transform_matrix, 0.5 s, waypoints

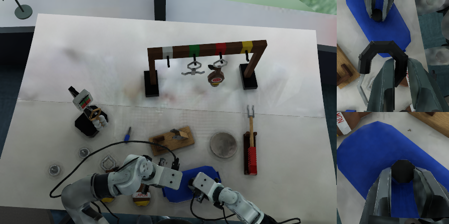R 235 -55 72, 36 68 -64, 89 -46 0, 24. L 215 42 184, -10 -41 -91, -97 24 0, 14. Camera 73 27 1132, 37 1 -93, 6 -100 1
right matrix: 0.298 0.886 0.355 0.235 0.570 -0.464 0.678 -0.055 0.766 0.000 -0.643 0.072; gripper: 0.024
left matrix: -0.214 -0.972 -0.098 0.215 -0.881 0.236 -0.411 0.042 0.423 -0.002 -0.906 0.184; gripper: 0.014

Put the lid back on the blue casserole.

right matrix: 0.302 0.884 0.358 0.235 0.573 -0.468 0.673 -0.057 0.762 0.002 -0.647 0.066; gripper: 0.010
left matrix: -0.213 -0.972 -0.102 0.215 -0.879 0.236 -0.415 0.042 0.427 0.002 -0.904 0.184; gripper: 0.000
